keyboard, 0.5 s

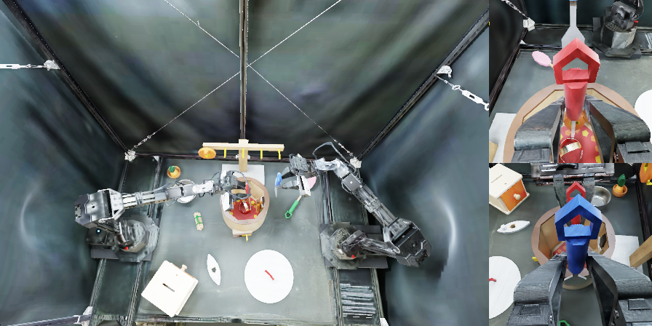R 135 900 360, -84 53 -9, -11 0 99, 17. L 26 983 356, 91 41 9, 9 1 -100, 16. Camera 1252, 1 90 44, 100 -1 0

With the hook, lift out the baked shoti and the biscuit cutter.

R> a36 f10 s8 k1 x17 L> d12 r2 w1 x16
